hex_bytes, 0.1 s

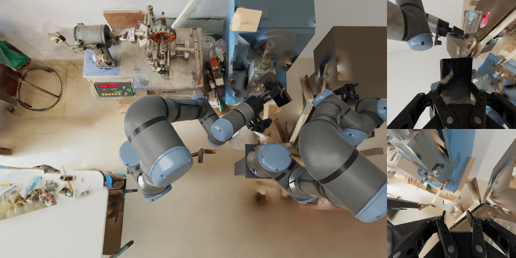R 534 1144 351, -33 88 33, 90 18 40, 58. L 284 965 367, 73 30 61, -37 93 -1, 77. Camera 1434, -4 98 21, 100 4 0

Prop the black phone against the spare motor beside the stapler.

8A36E277585C87C7CC56B800800800800800800935
